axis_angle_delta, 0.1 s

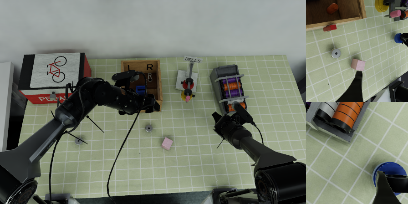R 261 -344 58, 25 -36 -90, -84 -54 -1, 30. L 285 -24 236, 12 -57 -81, -19 -82 55, 76. Camera -1 -7 909, 41 -6 -91, -5 -100 4

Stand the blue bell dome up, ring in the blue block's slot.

right position: -0.3 2.5 2.5; rotation: 0.98 0.00 -0.19 7.0; gripper: 1.9
left position: -2.4 0.9 4.1; rotation: -0.94 0.30 -0.19 12.0; gripper: 7.6
